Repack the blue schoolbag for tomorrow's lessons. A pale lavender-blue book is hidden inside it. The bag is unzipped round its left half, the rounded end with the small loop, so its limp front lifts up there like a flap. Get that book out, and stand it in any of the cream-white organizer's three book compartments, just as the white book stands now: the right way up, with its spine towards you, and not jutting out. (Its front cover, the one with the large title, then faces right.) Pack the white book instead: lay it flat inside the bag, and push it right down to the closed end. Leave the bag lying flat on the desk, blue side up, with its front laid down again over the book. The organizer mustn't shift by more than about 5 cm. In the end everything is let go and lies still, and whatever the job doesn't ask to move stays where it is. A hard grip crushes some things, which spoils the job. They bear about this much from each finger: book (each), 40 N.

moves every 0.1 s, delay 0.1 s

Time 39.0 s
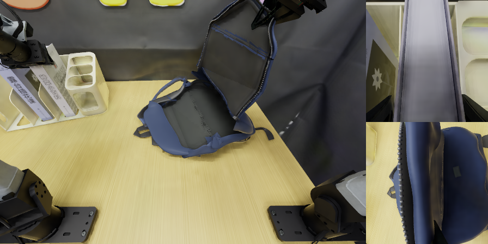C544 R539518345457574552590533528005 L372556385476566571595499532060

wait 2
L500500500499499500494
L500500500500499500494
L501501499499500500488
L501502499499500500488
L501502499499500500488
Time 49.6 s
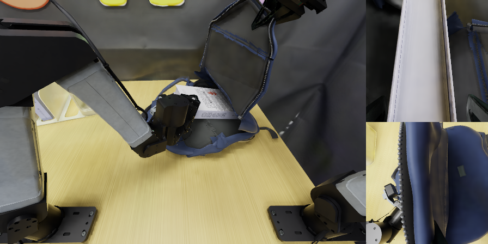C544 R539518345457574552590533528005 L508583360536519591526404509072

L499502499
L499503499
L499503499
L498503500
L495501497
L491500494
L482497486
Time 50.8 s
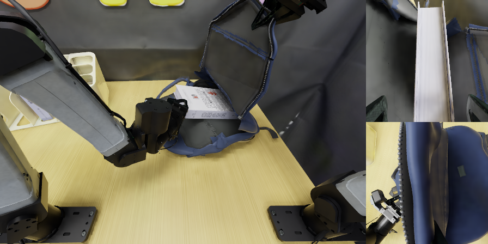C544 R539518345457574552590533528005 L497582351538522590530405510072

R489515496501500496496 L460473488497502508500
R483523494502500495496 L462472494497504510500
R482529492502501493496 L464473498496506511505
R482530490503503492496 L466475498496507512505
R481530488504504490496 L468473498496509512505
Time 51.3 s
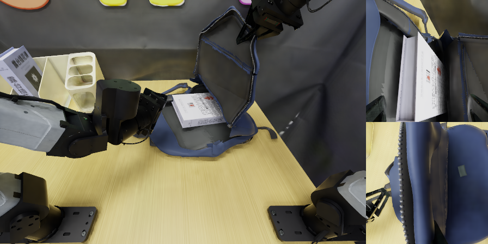C544 R531526344459575551591528532005 L480574346535537586547413518075

R480532489504505489496 L471466499497510512500
R476535489504506486496 L470459500498511512500
R474539490504507484496 L469457500498512514500
R470545492504507481496 L464456499498513516505
R468549493505508479496 L461455499497514518505
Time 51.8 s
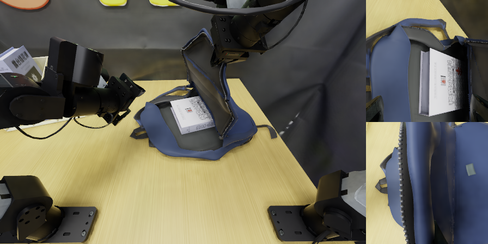C544 R516537337468577555593514535005 L462566344531557577567430525080

R467549492506508478496 L458454499497515519506
R468547492508508479496 L457453499497517521500
R468544493508508479496 L456454499497518522505
R466539494509508481496 L455458500496518523500
R469538495509508482496 L453459500496519524505
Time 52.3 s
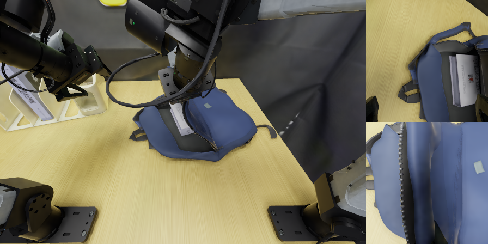C544 R497556332490579560593486535005 L439552343520575563586455525089

R471538496509507482496 L451460501496519525500
R476537497509506483496 L451461501497519525500
R478537497509506485496 L451463501496518525500
R483536498508505487496 L458468500497516523500
R484535498507504488496 L463473500498513520500
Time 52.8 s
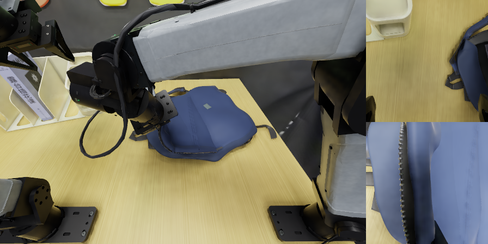C544 R484573329510576565588463530005 L419537342507586550598484513093

R488530498507503489496 L472480498498510516505
R490527497506502490496 L477485498499506513505
R494519497505501492496 L485491498499504509500
R496514498505501494496 L490494498500501506500
R499508498504500495496 L493496497500500503500
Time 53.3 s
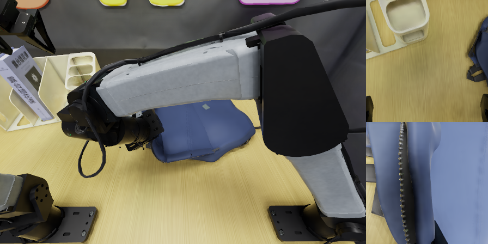C544 R478584329519572567585453525005 L410532343500588548600499501098

R501506498503500495496 L495496497
R502506497503499495496 L495496497
R502506497503499495496 L495496498
R503507497502499495496 L496496498
R503507497502499495496 L498498499
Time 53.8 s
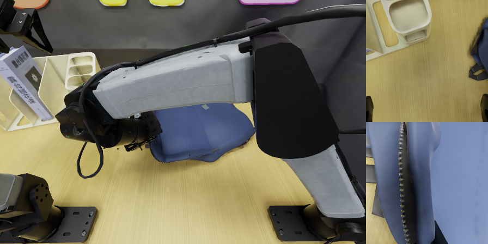C544 R477584329520571568585453524005 L409531343499588548600501501098

R503506498502499495496
R502504499501500496496
R502502500
R502502501
R502501501
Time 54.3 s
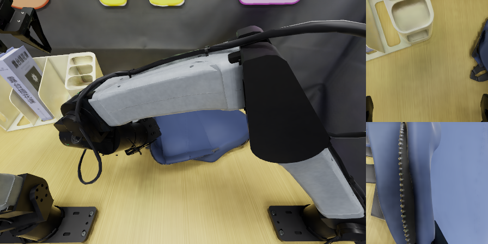C544 R477585328522568570583449524005 L409531342498588548600502501098

R502501501
R502501501
R502501501
R502501501
R502501501
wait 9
R499507498500499500526
R498513498500499499526
R499518499501499498540
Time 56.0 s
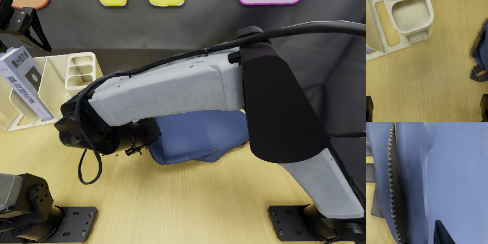C544 R477586328522569569583449524021 L409531343498588548600502502098

R500520500501498497531
R500520499502498497540
R500518499502498497533
R490512496502497503526
R481506492501497508512
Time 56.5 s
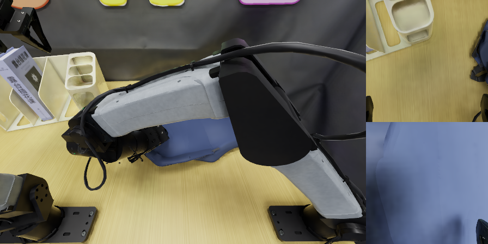C544 R477593328523569569582448525090 L409531343498588548600502502098

R475493488500496513500
R473484487499497516500
R481464489498498518500
R489444492497499520500
R501425497498499522500
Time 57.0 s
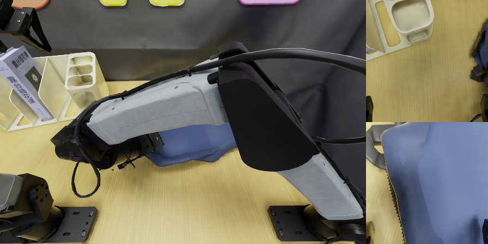C544 R470593324512573567587460528098 L409531343498588548600502502098

R513418501500499521500
R527423505501499517500
R534431509501498514500
R526454509501499509500
R514473506502498505500
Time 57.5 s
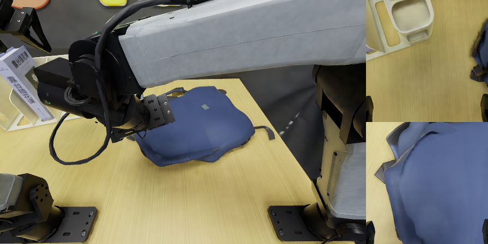C544 R476566324494575566594482529098 L409531343498588548600502502098

R505490502501498502500
R504496501
R503493501
R503493502
R503491502
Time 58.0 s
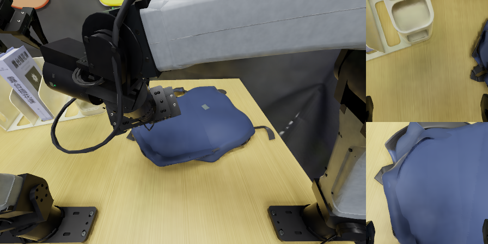C544 R478564324492576565594484530098 L409531343498588548600502502098

R502490502
R502492502
R501496502
hold
hold
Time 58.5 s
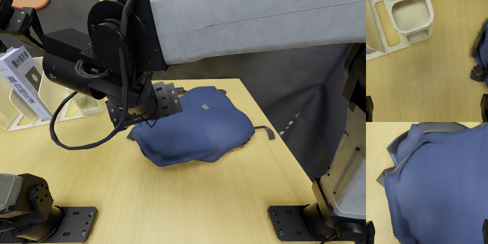C544 R479562324490575566594485530098 L409531343498588548600502502098

hold
hold
hold
hold
hold
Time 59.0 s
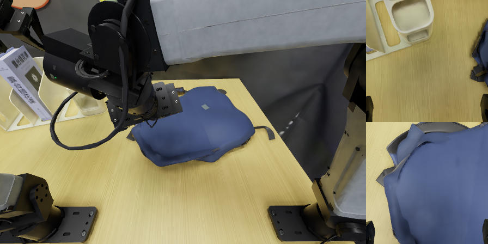C544 R479562324490575566594485530098 L409531343498588548600502502098

hold
hold
hold
hold
hold
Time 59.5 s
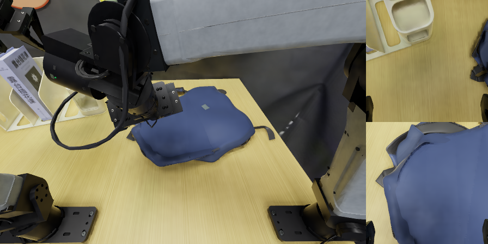C544 R479562325491574566594485530098 L409531343498588548600502502098

hold
hold
hold
hold
hold
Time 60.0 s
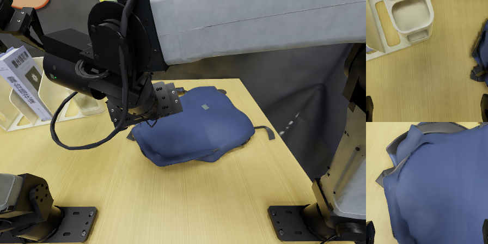C544 R479562325491574566594485530098 L409531343498588548600502502098

done
